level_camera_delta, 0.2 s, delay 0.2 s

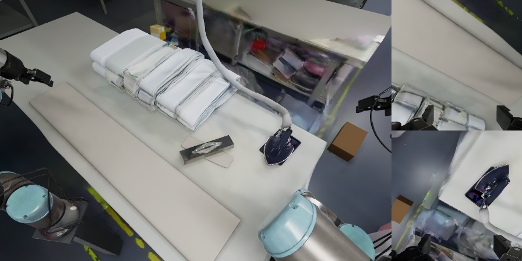R 581 509 471, 4 88 46, -99 -2 12, 88. L -581 510 616, 3 89 46, -99 -3 12, 88. Camera 918, 0 79 61, 100 0 0

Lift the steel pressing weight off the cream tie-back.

L577533494494514504495
